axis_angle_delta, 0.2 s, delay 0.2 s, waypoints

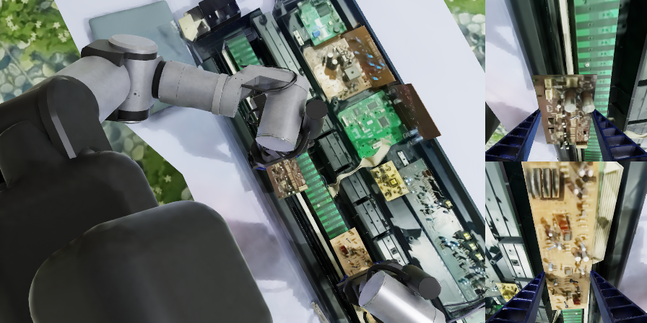R 356 -159 88, 8 9 -99, -100 5 -8, 62. L 314 127 95, -1 -9 -100, 100 -10 0, 69. Camera 151 -15 1227, 8 15 -99, 89 -45 0

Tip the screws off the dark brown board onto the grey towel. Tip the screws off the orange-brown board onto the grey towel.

right position: -0.1 3.0 0.2; rotation: -0.31 0.94 0.12 0.8; gripper: 2.2
left position: -2.2 4.4 0.0; rotation: -0.44 -0.24 0.87 0.7; gripper: 2.9
